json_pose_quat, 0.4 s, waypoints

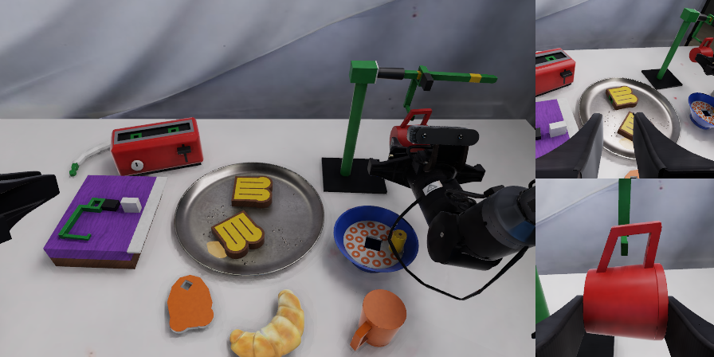R 486 -243 124, 98 -7 -16, -8 -100 -3, 52. L 282 232 244, 78 -53 -32, -48 -85 23, 20. Camera 17 -5 497, 73 0 -68, -1 -100 -1
{"right": {"position": [0.486, -0.243, 0.124], "rotation": [0.014, 0.761, -0.041, 0.647], "gripper": 0.052}, "left": {"position": [0.282, 0.232, 0.244], "rotation": [0.239, 0.800, -0.141, 0.531], "gripper": 0.020}}

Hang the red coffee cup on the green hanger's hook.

{"right": {"position": [0.490, -0.242, 0.122], "rotation": [0.011, 0.765, -0.043, 0.642], "gripper": 0.011}, "left": {"position": [0.283, 0.233, 0.242], "rotation": [0.241, 0.802, -0.139, 0.528], "gripper": 0.021}}
